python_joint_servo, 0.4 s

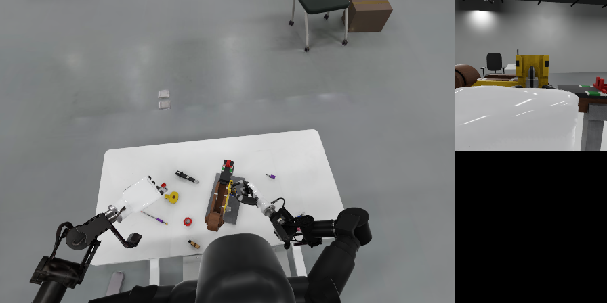R joints 61 -38 -12 112 -1 -43 31, 392 -35 229, 15 97 16, 99 -16 0, 25, tips -57 133 184, -65 177 196, -55 135 143, -77 133 138, -98 136 136. L joints -75 101 -38 -119 95 -13 -33, 316 215 432, 42 -11 -90, 29 -92 25, 24, tips 24 135 191, 31 178 202, 30 137 150, 52 135 148, 72 138 148. Camera 2 -7 1229, 50 -1 -87, -6 -100 -2
right.servo_j([1.065, -0.664, -0.203, 1.947, -0.010, -0.756, 0.537])
right.gripper.move(0.025)
right.move_thumb(-0.057, 0.133, 0.184)
right.move_index(-0.065, 0.177, 0.196)
right.move_middle(-0.055, 0.135, 0.143)
right.move_ring(-0.077, 0.133, 0.138)
right.move_little(-0.098, 0.136, 0.136)
left.servo_j([-1.315, 1.764, -0.664, -2.086, 1.652, -0.219, -0.583])
left.gripper.move(0.024)
left.move_thumb(0.024, 0.135, 0.191)
left.move_index(0.031, 0.178, 0.202)
left.move_middle(0.030, 0.137, 0.150)
left.move_ring(0.052, 0.135, 0.148)
left.move_little(0.072, 0.138, 0.148)

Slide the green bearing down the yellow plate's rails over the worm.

right.servo_j([1.062, -0.670, -0.198, 1.945, -0.016, -0.751, 0.553])
right.gripper.move(0.032)
left.gripper.move(0.029)
left.move_thumb(0.024, 0.136, 0.191)
